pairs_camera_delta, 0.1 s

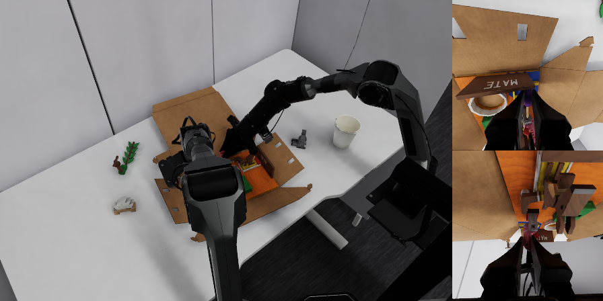R 1 4 1042, -64 69 35, 43 69 -57, 14. L -85 63 1023, -6 42 90, -43 -83 36, 12. Camera 879, 0 -64 -76

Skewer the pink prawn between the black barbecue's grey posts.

R: position x=+0 y=+0 z=-1 rotation rx=+0.0 ry=-0.3 rz=-0.4 grip=-14 | L: position x=+5 y=-1 z=+1 rotation rx=+0.0 ry=+0.0 rz=-0.1 grip=-12
